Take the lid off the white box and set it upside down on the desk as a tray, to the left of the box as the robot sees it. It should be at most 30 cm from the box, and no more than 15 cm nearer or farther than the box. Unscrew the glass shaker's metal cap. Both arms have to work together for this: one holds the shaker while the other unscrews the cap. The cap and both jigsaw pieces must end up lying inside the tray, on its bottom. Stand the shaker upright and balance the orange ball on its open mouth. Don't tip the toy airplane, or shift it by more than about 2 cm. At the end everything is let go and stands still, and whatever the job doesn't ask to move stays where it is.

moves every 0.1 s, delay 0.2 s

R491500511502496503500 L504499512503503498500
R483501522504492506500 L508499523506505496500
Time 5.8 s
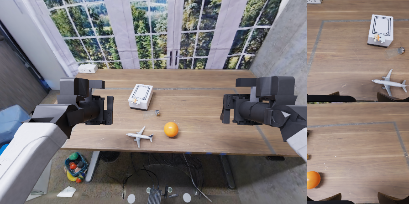C546 R573608329505568573600499494074 L447610333501570571600503496074

R467507541505485510487 L513505545509510493486
R453515556504479514487 L516514562510514491486
R442525563503475517486 L514525572509516490483
R437529561502474518494 L513528572509517490491
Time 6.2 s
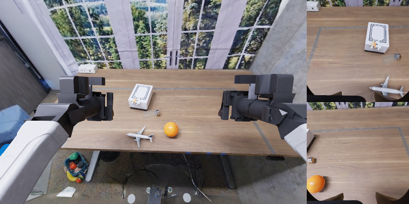C546 R569607336497564577600504500061 L448609340507565576600499492060

R437527557504474518483 L511525571511518489480
R436523557506474519492 L509522571514519489492
R437521556508474519481 L507521571516520489477
R438522556509473518492 L505522570518521489491
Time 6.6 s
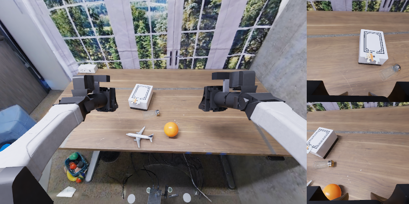C546 R552617354469561573595519524039 L450620360523559577597490479033

R440523556511474517480 L506521569520522490481
R442523556514474515492 L507520567522523491500
R444523556517475513481 L511521565523523493490
R445523557520476511495 L515522562524523494500
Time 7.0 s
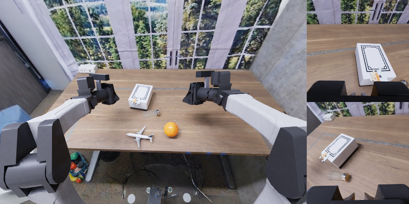C546 R535624372443548567582530549012 L450628382541544580591484462005

R447524556523478509500 L519525552522522496500
R448528554525480507500 L520528543521521497500
R451532546524483506500 L521528531517517498500
R453535540524485504500 L521528523513515499500
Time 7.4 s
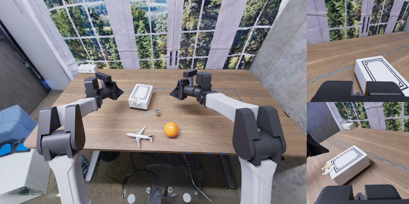C546 R519631391425528560566526570000 L453635403559523577581490442000

R460536529520488503500 L518524513508511499500
R465535521518490502500 L515521507505509499500
R475531511512493501500 L513519501502507499500
R483528506508495500500 L512520499500505499500
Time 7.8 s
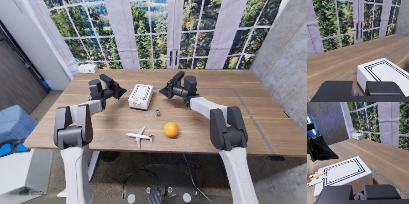C546 R505638405417510554555511583000 L455640411567512573574498433000

R490524502504496499500 L510522497498504499500
R495523500502497499500 L509524497496503499500
R497524498 L509525496495503499500
R497528497498498498500 L509526496495503499500
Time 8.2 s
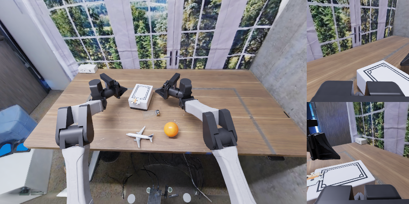C546 R500640408415503552552503585000 L456638412569508572572502431000

R497530497497498498500 L508524496495503499500
R497530497497498498500 L505516497496502499500
R498528497497498498500 L502506498
R498521497497499499500
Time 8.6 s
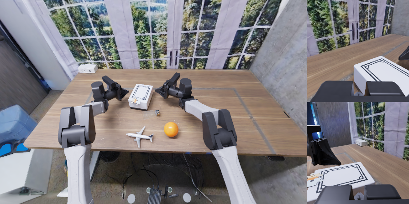C546 R500640408414502551551501586000 L458644411570510570571499429000

R498509498 L498498500
R498500499 L498498500
R499497499 L498498500
R499498499 L498498500
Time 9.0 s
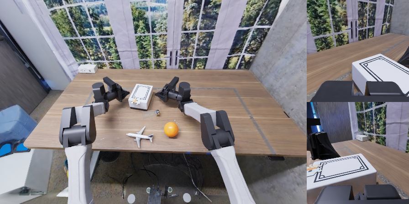C546 R499647407414504550551503586000 L459645411571511570570499429000

R500498500 L499498500
R501498500 L498498500
R501498500 L499498500
R501498500 L499498500
R501498500 L499498500
R501498500 L499498500
R501498500 L499498500
hold
L500498500
L500498500
L500497500
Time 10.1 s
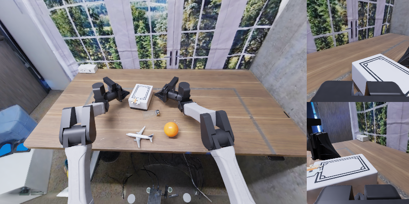C546 R499647407414504550550503586000 L459645411571511570570498429000

R501498500 L500497500
R501497500 L499497501
R500497500 L499497500
R500496500 L500497501
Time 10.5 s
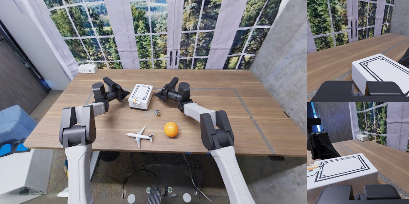C546 R499647407414504550550504586000 L459645411571511569570498429000

R500496501 L500497500
R500496501 L500497501
R489496496501498500500 L506497499501501500500
R481497493 L512498498501502500500
R475497490501496500500 L514498498501503500500
R473498489500496500500 L517498497501504500500
R476497491500497500500 L517499497501504500500
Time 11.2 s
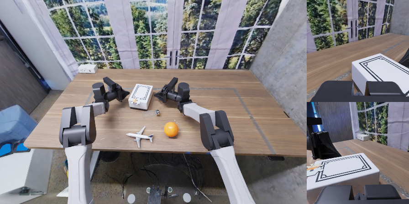C546 R497648406413505549549504587000 L459646411571511569570497429000

R483497494 L515499497501504500500
R490497497 L514499496500504500500
R491497497500499500500 L515498495500505499500
R490497496 L517499494500506499500
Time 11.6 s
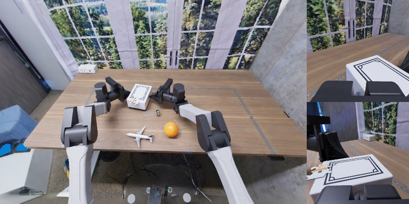C546 R491648403411505546546504589000 L462646411572511568569497427000

R488497495 L520499493500507499500
R486497495501498500500 L522499491499508499500
R486497494 L523499491499508499500
R486497494 L523498491499508499500
R487497495 L522498491500508499500
R486497495 L522498491500508499500
R487497495 L523499491499508499500
R487497495 L522499491499508499500
R488497495 L522499492500508499500
R488497495 L521499492500507499500
R488497495 L521498492500507499500
R490489497501498503500 L519490493500507495500
R492481498502499506500 L517482494501506492500
R491478499503499507500 L517478494500506489500
R491475498503499508500 L517477494500506489500
